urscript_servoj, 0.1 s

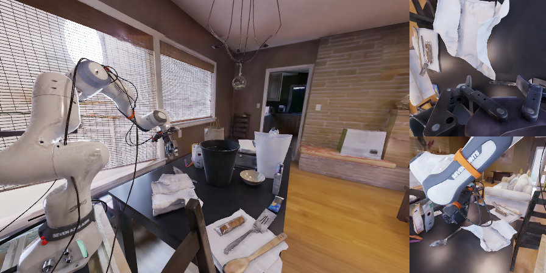R joints 78 30 -54 -112 -4 115 34, 513 168 189, -5 -52 -85, 9 85 -52, 89. Camera 25 -601 544, 69 69 -23, 71 -71 1
servoj([1.3676, 0.5263, -0.9487, -1.9629, -0.0694, 2.0045, 0.5917])
rq_move(0)

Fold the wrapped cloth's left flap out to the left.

servoj([1.4008, 0.4649, -0.9735, -2.0173, -0.0857, 2.0308, 0.6244])
